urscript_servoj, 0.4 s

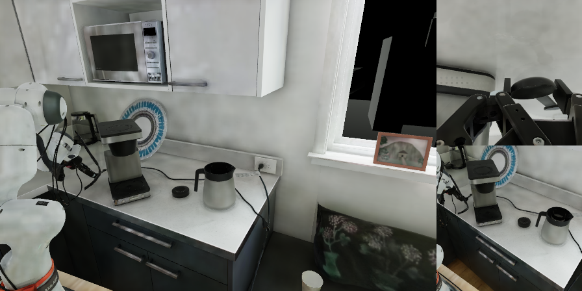R joints 24 22 17 -115 -64 136 113, 555 347 54, 55 -24 -80, 43 90 2, 51. Camera -294 -694 649, 87 33 -35, 35 -94 -2
servoj([0.4217, 0.3805, 0.2961, -2.0120, -1.1229, 2.3700, 1.9692])
rq_move(104)

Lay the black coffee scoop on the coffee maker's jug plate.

servoj([0.4651, 0.2140, 0.3414, -2.1549, -0.9538, 2.2351, 2.0446])
rq_move(223)
